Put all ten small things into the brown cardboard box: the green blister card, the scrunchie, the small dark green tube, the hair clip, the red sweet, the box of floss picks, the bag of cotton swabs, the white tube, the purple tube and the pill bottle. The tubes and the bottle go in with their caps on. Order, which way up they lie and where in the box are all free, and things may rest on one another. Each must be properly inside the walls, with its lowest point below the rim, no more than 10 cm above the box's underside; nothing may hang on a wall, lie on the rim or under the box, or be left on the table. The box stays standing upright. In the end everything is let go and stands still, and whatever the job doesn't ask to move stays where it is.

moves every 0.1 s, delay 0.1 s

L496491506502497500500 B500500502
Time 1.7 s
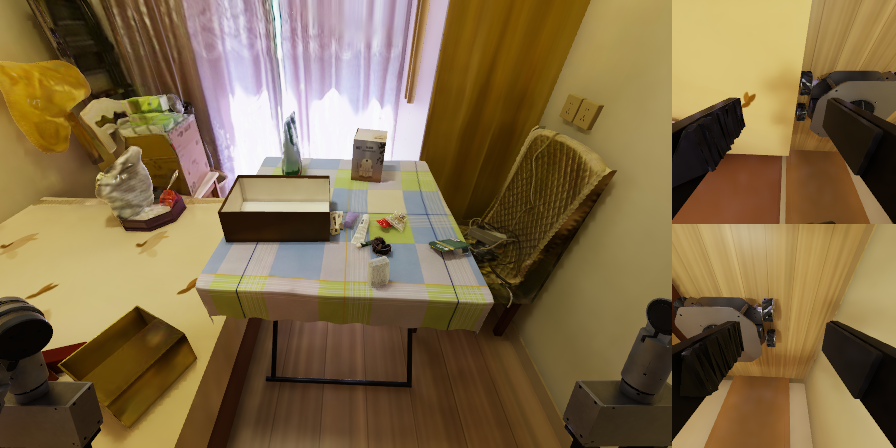C537 R613656287499595470600502502072e622628255 L388657282498594467600503501072e382629255 E500537

R497499499 L492481516504495500500
R497499499 L487469525506492500500
L483459532508489500500
R498500500 L481457536508488500500e470472540
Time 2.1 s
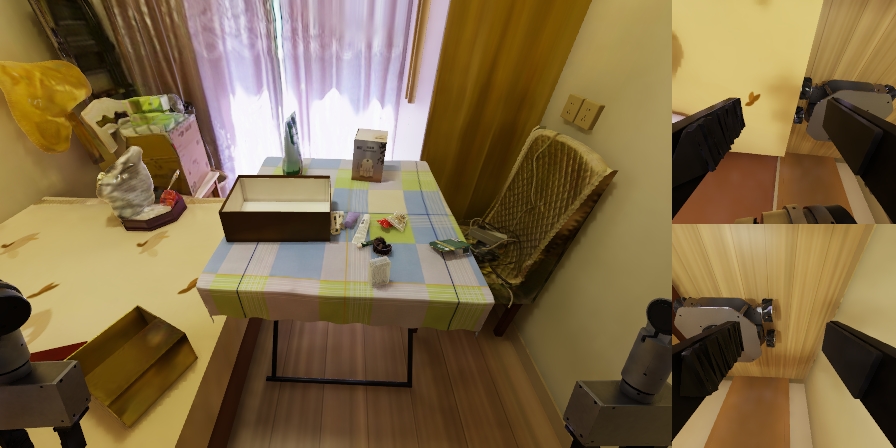C537 R613656287499595470600502502072e622628255 L383645290499596473599504514072e379624264 E500537

R498500500 L479457537508488501500
L475458538509489502500
L476459539509489501500
L477460539508488500500e472462525
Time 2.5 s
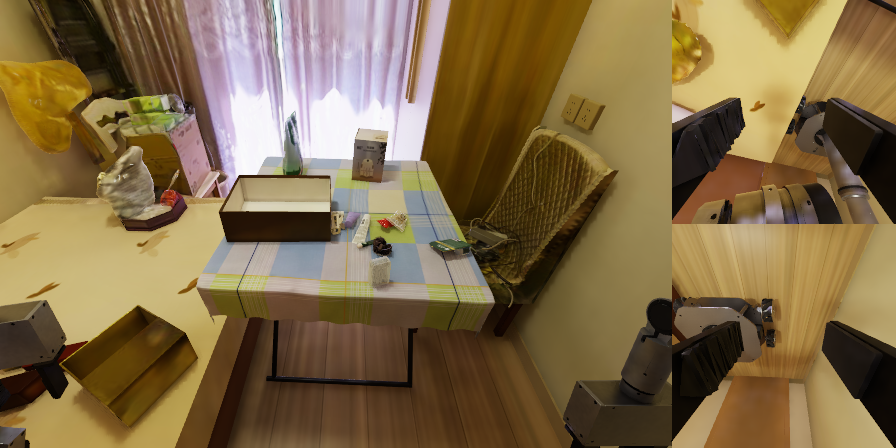C537 R613656287499595470600502502072e622628255 L372628305500599484595505532072e368611279 E500537

L476461540508488500500e470460520
L473462539508488501500
L474464540508488501500
L480472532507491501500
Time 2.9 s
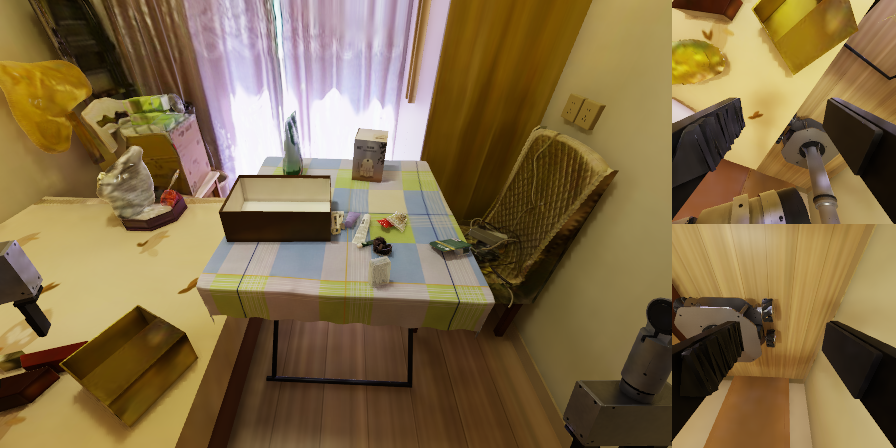C537 R613656286499595470600502502072e622628255 L361612322500600494587503550072e358596286 E500537

L484479524506493500500e480473501
L493488513503497499500e484483498
L498496503
L501499502
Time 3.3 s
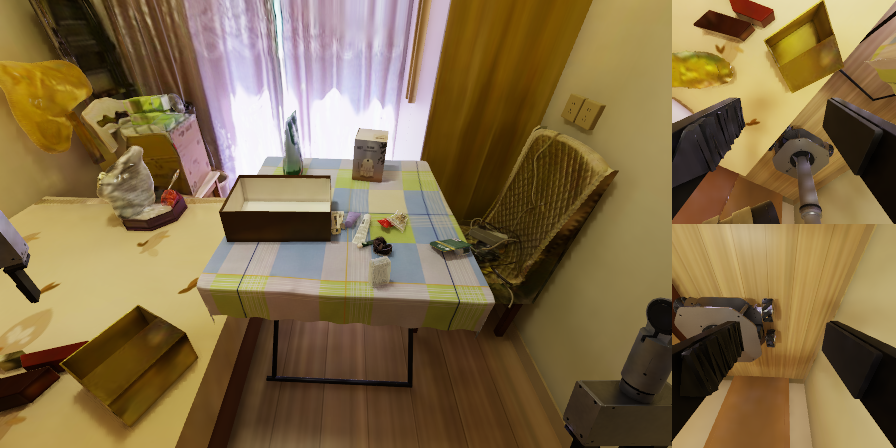C537 R613656287499595470600502502072e622628255 L357607327498600499583502555072e353588289 E500537

L501498502
L501498502
L501499502
L501499502
L501498502
L501498502
L501498502
L501499502
L501499502
L501498501
L501498502
L501499502
L501498502
L501498502
L501498502
L501499502
L501499502
L501498502
L501498502
L501499502
L501499502
L501498502
L501498502 B505500494
L501498502 B510501488
L501498501 B515501484
L502499502 B519501482
L502499502 B520501480
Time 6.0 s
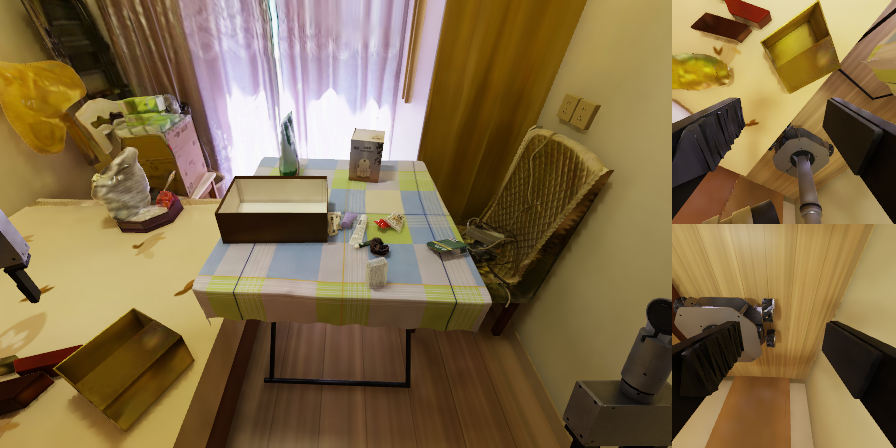C537 R607654284498595470600502500072e616626253 L353605332499600499585502553072e348586293 E500537

B520501480
B520501480
B520501480
B520501481
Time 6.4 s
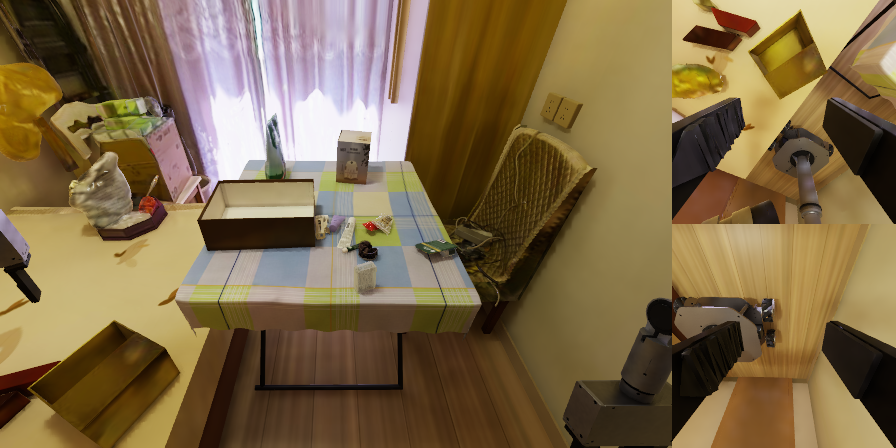C537 R612655288498595470600502501072e621627257 L357606333499600499584502554072e352586294 E500537

B520501481
B520501481
B520501481
B521501480
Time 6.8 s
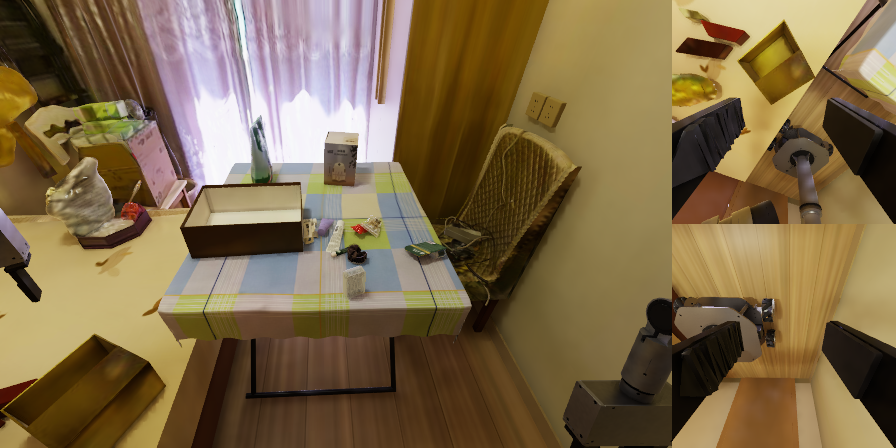C537 R611655286498595470600502500072e620627255 L356606333499600499585501553072e351587293 E500537

B521500480
B521500480
B521500480
B520500481
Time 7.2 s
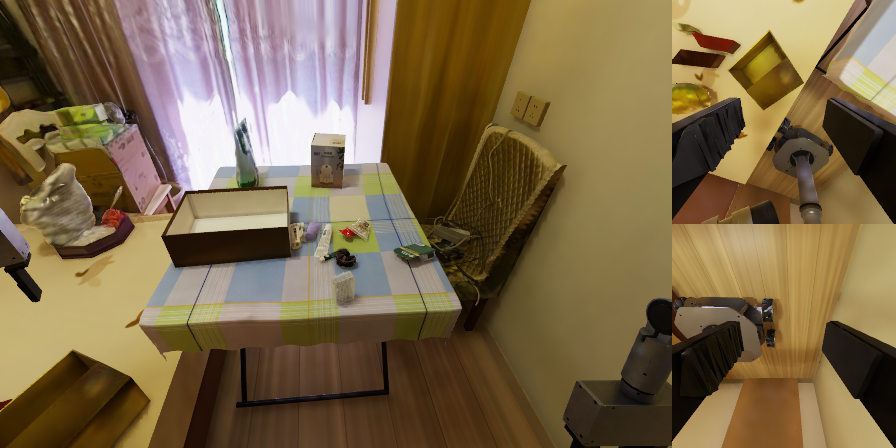C537 R611657286498595470600502500072e620629254 L357608333499600499585501553072e352589294 E500537

B520500481
B520499481
B520499480
B521499480
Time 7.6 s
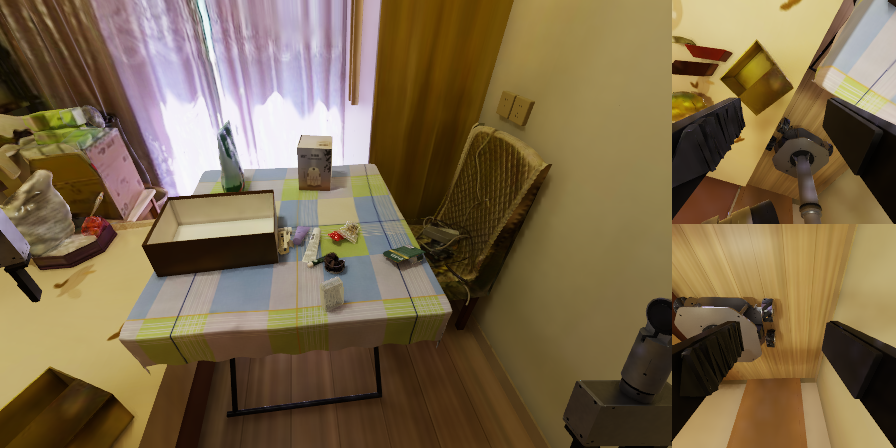C537 R612654287498595470600502500072e621626255 L357605333499600499585501553072e352586293 E500537

B521500480
B521500480
B521500481
B520500481
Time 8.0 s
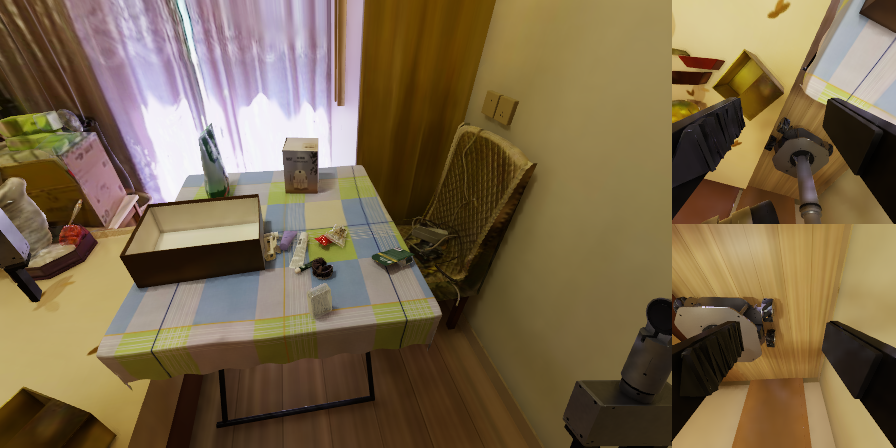C537 R610657284498595470600502499072e619629253 L356607333499600499585501552072e351588294 E500537

B520500481
B520500480
B520500480
B521500480
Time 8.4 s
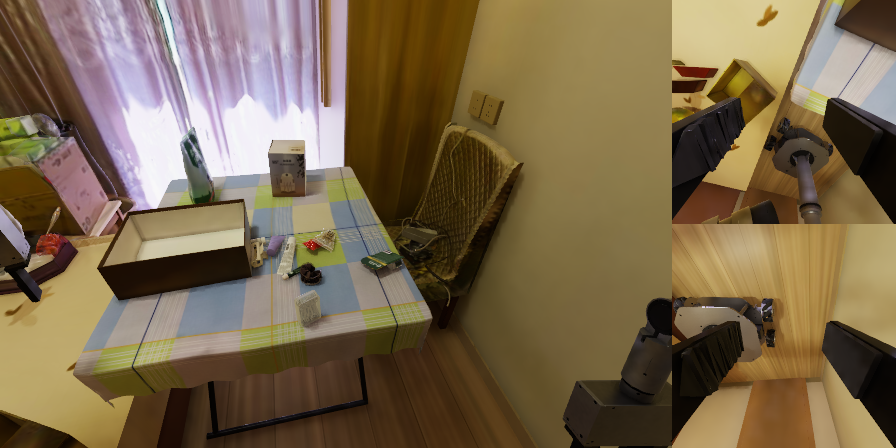C537 R614655284498595470600502500072e623627253 L359605330499600499585501553072e354586291 E500537

B521500480
B521500481
B521500481
B520500481
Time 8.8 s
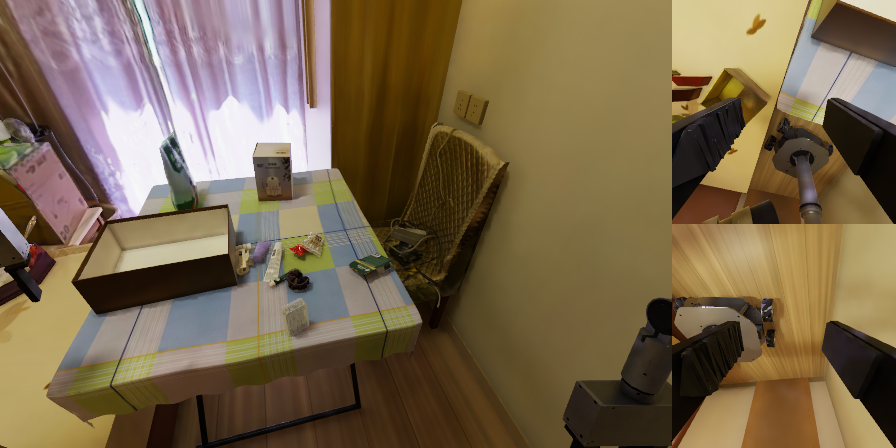C537 R611656288498595470600502500072e620628256 L356606334499600499585501553072e351587295 E500537

B520500481
B520500480
B520500480
B521500480
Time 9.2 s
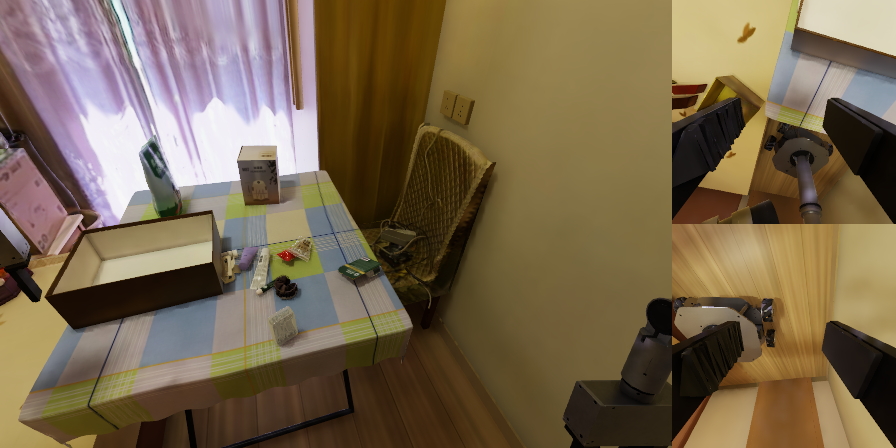C536 R613653287498595470600502499072e622625256 L359604336499600499585501553072e354585296 E500537

B521500480
B521500480
B521500481
B520500481
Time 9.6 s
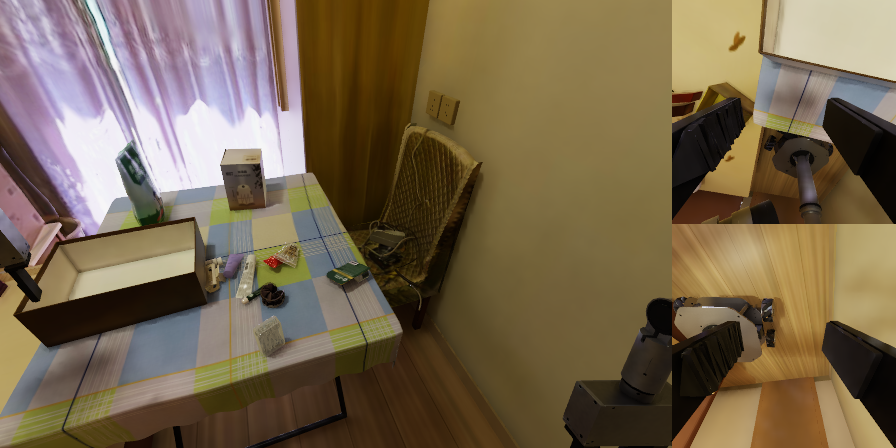C538 R613654281498595470600502499072e621626250 L359604331499600499585501552072e353585292 E500537

B520500481
B520500481
B521500480
B521500480
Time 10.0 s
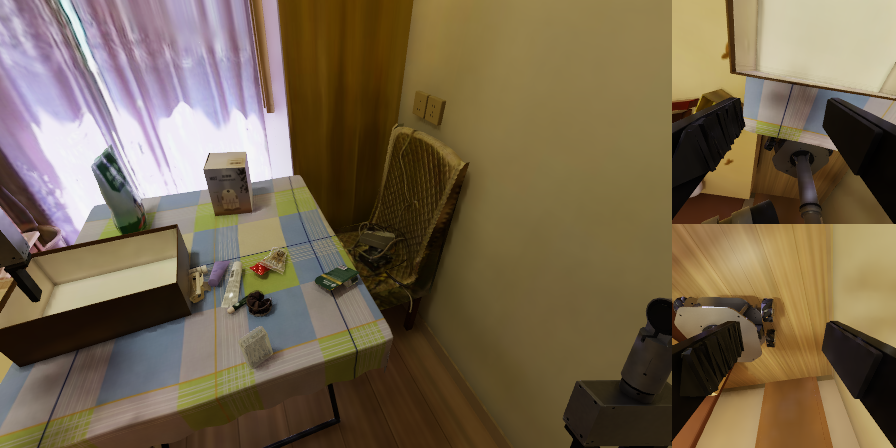C537 R610655288499595470600502501072e619627256 L355605332499600499584501554072e350586292 E500537

B521500480
B521501480
B520501481
B520501481
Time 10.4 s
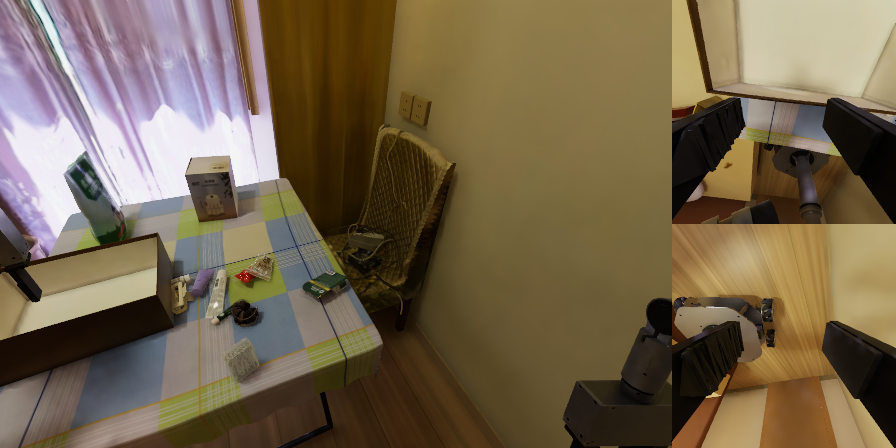C536 R611657287498595470600502500072e620629256 L357607335499600499585501553072e352588295 E500537

B520500481
B521500480
B521500480
B521501480
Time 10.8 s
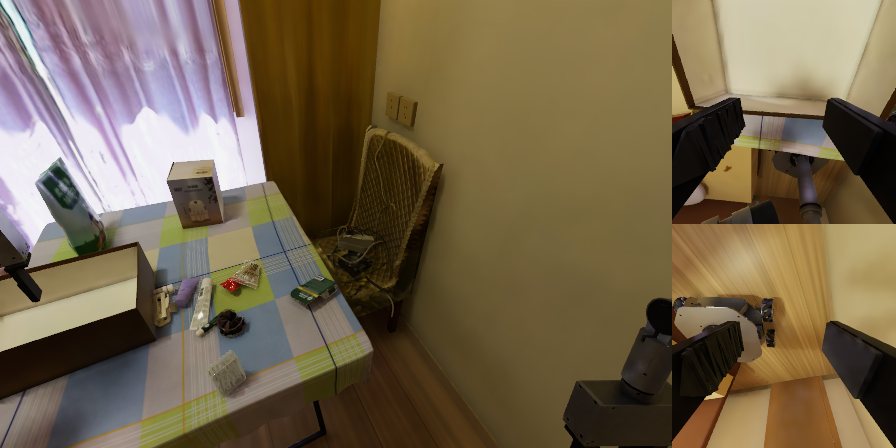C536 R613653286498595470600502499072e621625255 L359603336499600499585501552072e353584296 E500537

B521501480
B520501481
B520501481
B520500481
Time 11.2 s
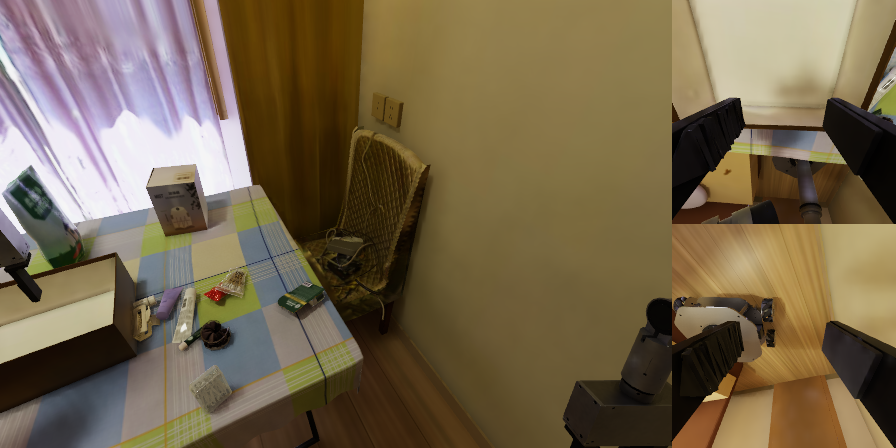C537 R612656285498595470600502499072e621628254 L358607334499600499585501552072e352588295 E500537

B521500480
B516500486
B511501491
B506501496
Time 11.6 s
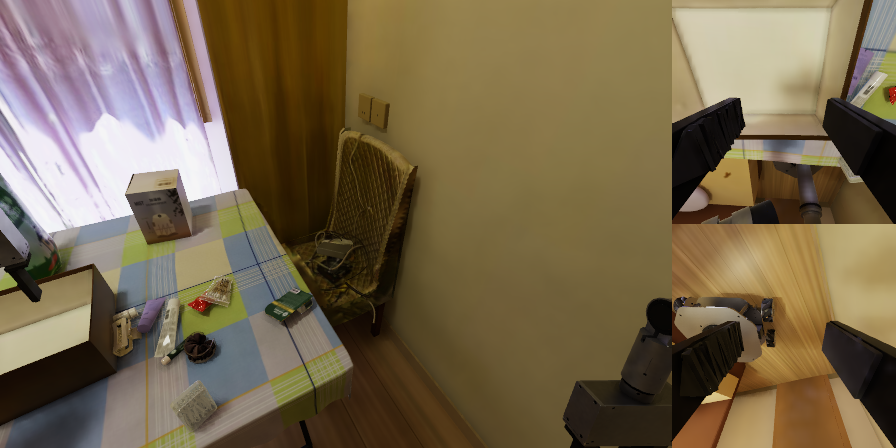C536 R616651289499595470600502504072e626623258 L360602327499600499583501556072e356583286 E500537

hold
hold
hold
E673590
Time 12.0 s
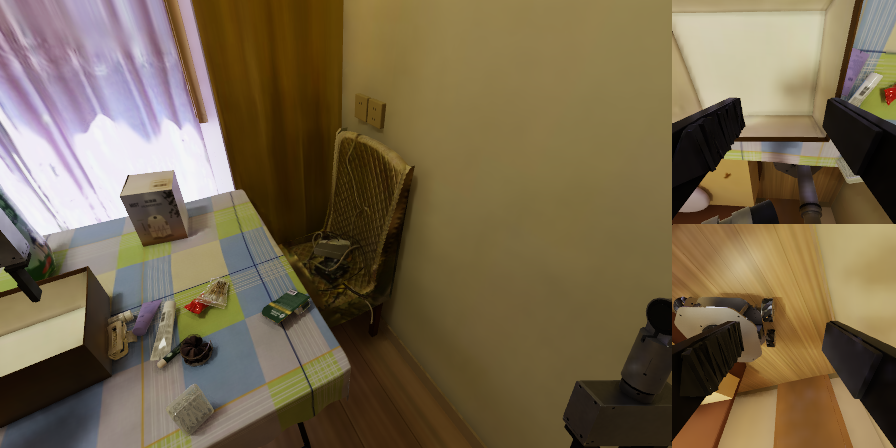C536 R615651289499595470600502504072e626623258 L359602325499600499582501557072e356583285 E508541

E673590
E626543
E556508
E512501
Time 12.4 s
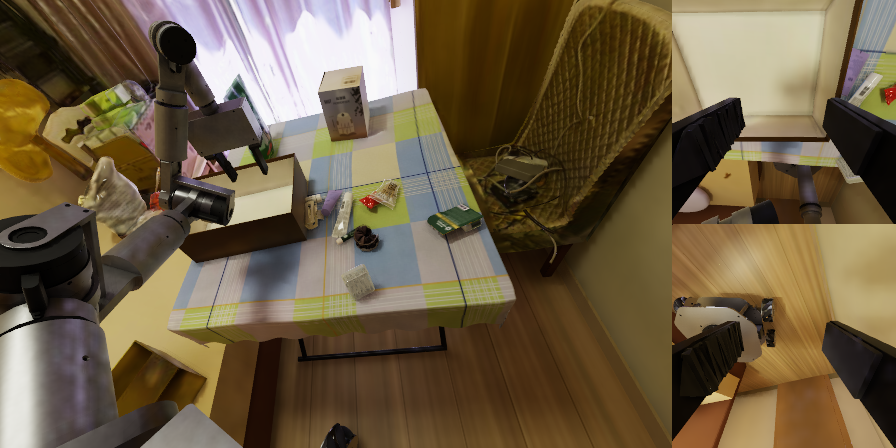C549 R619652226484595474589502454072e613624194 L416603386499600500600501508072e393584353 E533554

hold
hold
L509496498500501500500
L518491497500503500500
L536492495500505500493
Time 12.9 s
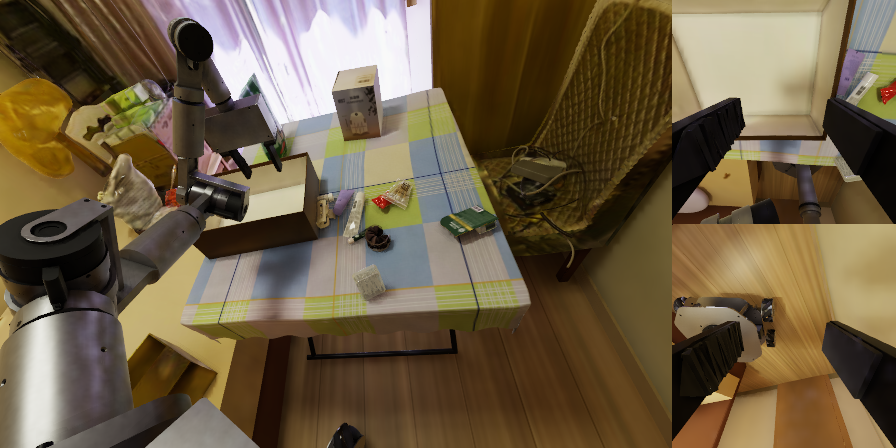C549 R619652221483595475587502450072e611624190 L425601388499600500600501502072e402583358 E535555

L549495492500506500493e528492505
L554498491501507500491e528492504
L553500490501506500492
L553507490500506500490
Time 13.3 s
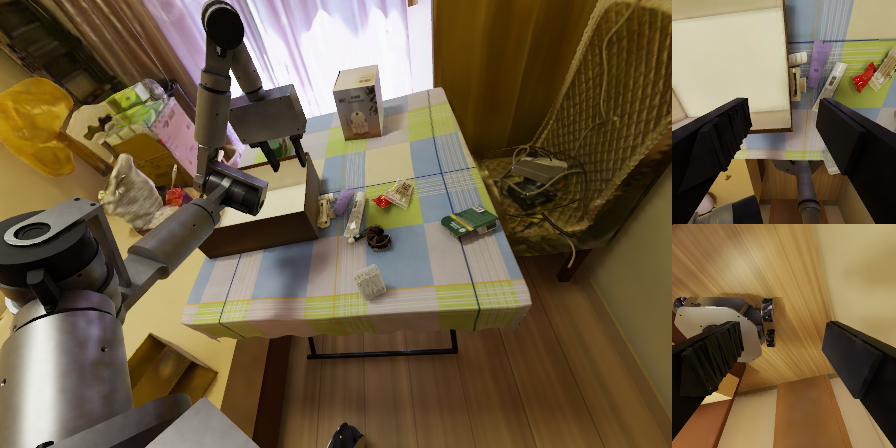C549 R619652221483595475587502450072e611624189 L448600385499600500600501493058e414581359 E535555

L552515491500507500492
L543529492500507500495
L535540493500507501500
L522548495499506501500
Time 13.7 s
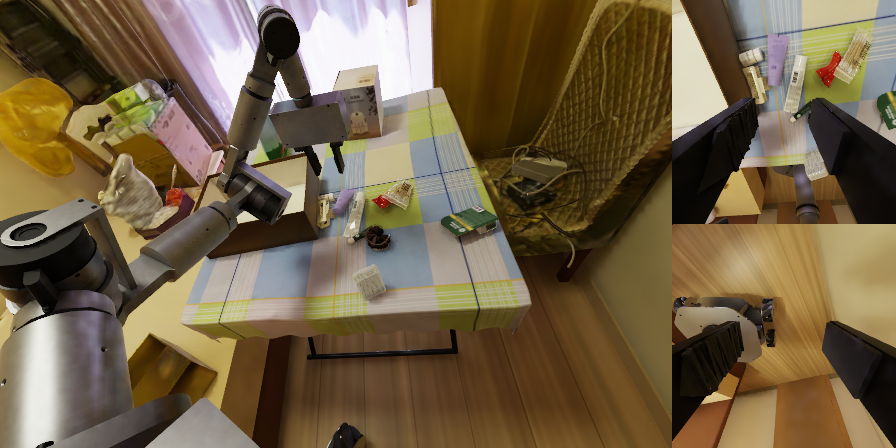C549 R619652221483595475587502450072e611624189 L468611382500600501598500483046e423585357 E535555

L513551496499506500500
L504543497500505501500
L500533499500503501500
L499518499
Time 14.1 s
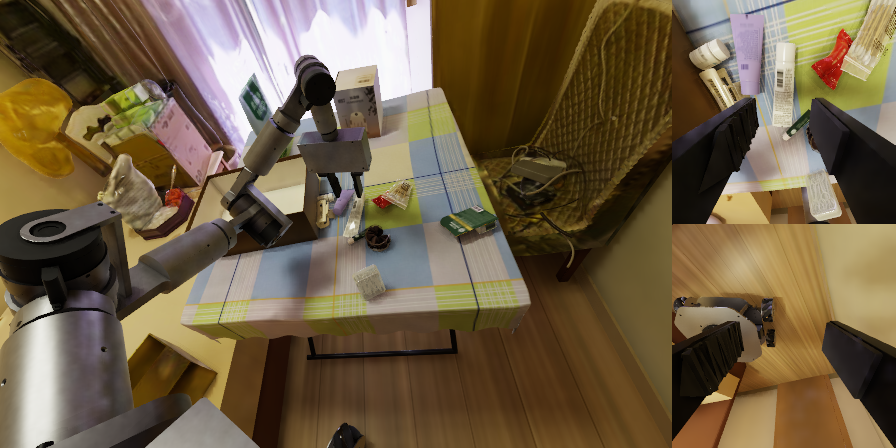C549 R619652221483595475587502450072e611624189 L471629381500600501597500475046e421592353 E535555

L498505499
hold
hold
L500512501500502500500
L500524502
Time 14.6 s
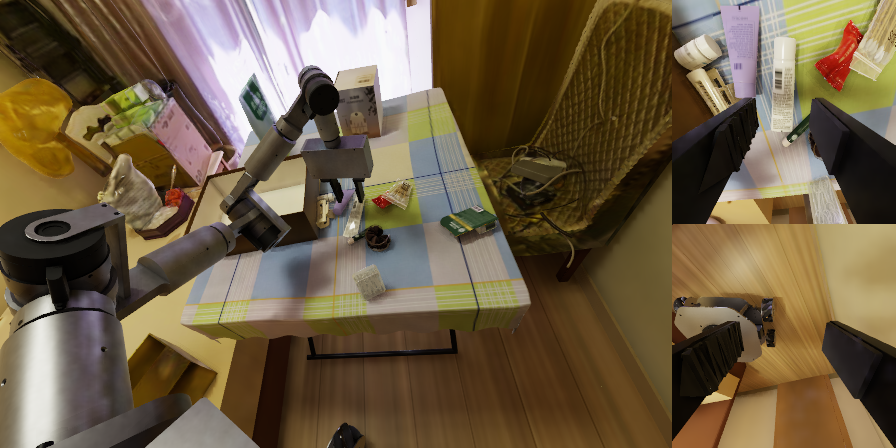C549 R619652221483595475587502450072e611624189 L471633381500600501596500474046e419594352 E535555

L498527501499502501500
L498525501
L498520500
L499517499
